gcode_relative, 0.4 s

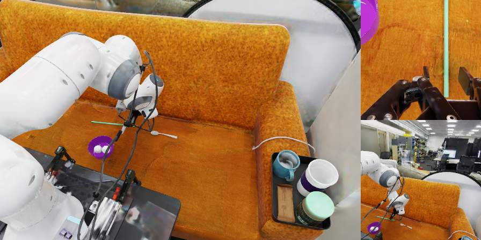R 566 114 52, -12 46 -88, 98 21 -2, 45. Camera -74 -383 1065, 57 20 -79, 33 -94 0

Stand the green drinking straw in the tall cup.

G91 G1 X-1.2 Y5.4 Z-9.1 A0.0 B0.0 C0.0 S44.9
